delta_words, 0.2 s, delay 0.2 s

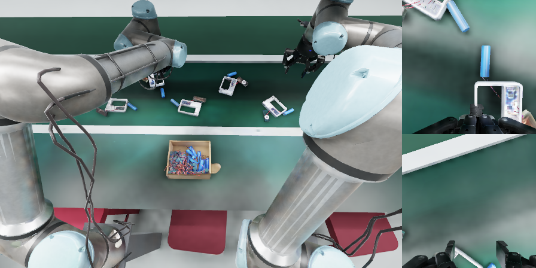R 360 649 566, 0 100 0, 94 0 -33, 60. L -193 736 636, -1 100 -1, -96 -1 -27, 2. Camera 766, -2 91 42, 100 2 0

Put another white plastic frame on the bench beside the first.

R open 1 L up 29 away 1 tipaway 0 close 2
